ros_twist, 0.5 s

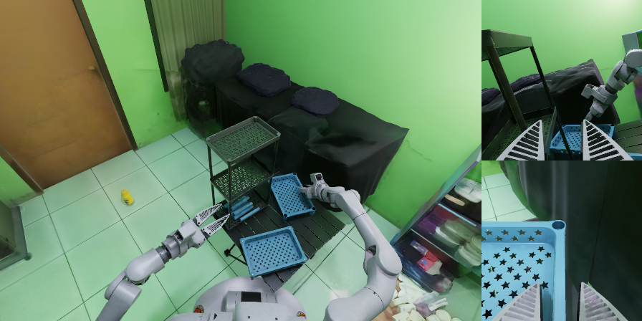R 769 -279 71, 68 23 -70, 32 -95 0, 39. L 377 138 383, 73 -68 -9, -67 -69 -27, 40. Camera -125 59 1187, 70 2 -72, 5 -100 2

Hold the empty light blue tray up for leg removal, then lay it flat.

right_twist: {linear: {x: 0.000, y: -0.001, z: -0.017}, angular: {x: 0.00, y: 0.00, z: 0.00}}
right_gripper: {position: 0.038}
left_twist: {linear: {x: 0.000, y: 0.000, z: 0.000}, angular: {x: 0.00, y: 0.00, z: 0.00}}
left_gripper: {position: 0.041}
